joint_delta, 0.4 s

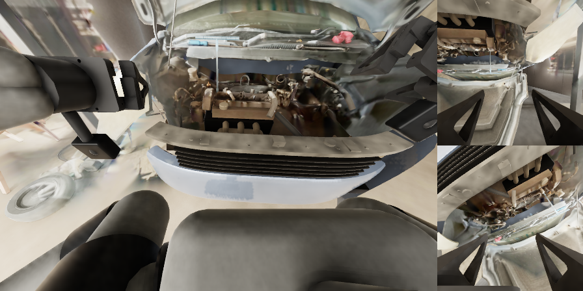R joints 40 78 126 -135 31 -38 -92, 326 -246 60, 79 3 -61, 27 88 39, 89. L joints 35 69 126 -141 8 -66 -68, 322 248 51, 93 -1 -38, 1 100 0, 89. Torso joints 560. Base. Camera 65 62 158, 68 -1 -73, 0 -100 1

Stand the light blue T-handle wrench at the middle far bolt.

B519492500
